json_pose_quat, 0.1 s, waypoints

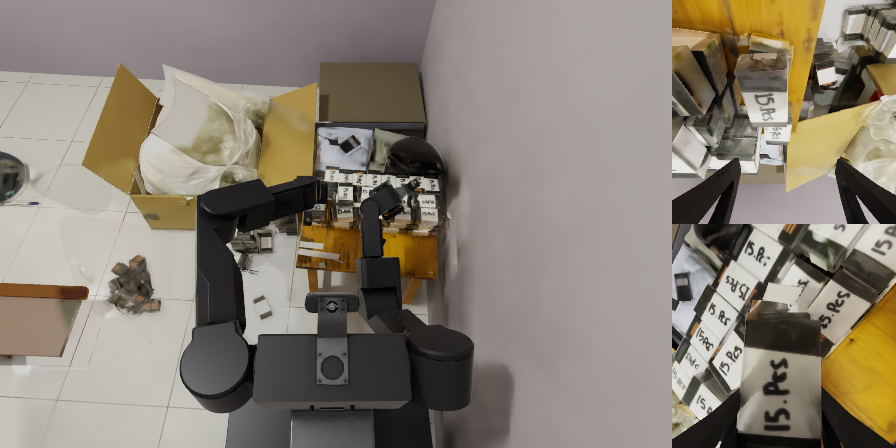R 555 -179 174, 48 -11 -87, -78 -51 -37, 50. L 604 61 140, 41 0 -91, 2 100 0, 69. Camera -142 7 1247, 50 -2 -86, -1 -100 2
{"right": {"position": [0.555, -0.179, 0.174], "rotation": [0.077, -0.834, 0.489, -0.243], "gripper": 0.050}, "left": {"position": [0.604, 0.061, 0.140], "rotation": [0.207, 0.010, 0.978, 0.000], "gripper": 0.069}}

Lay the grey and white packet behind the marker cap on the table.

{"right": {"position": [0.535, -0.190, 0.177], "rotation": [0.075, -0.842, 0.463, -0.267], "gripper": 0.034}, "left": {"position": [0.604, 0.062, 0.140], "rotation": [0.206, 0.009, 0.978, -0.001], "gripper": 0.070}}
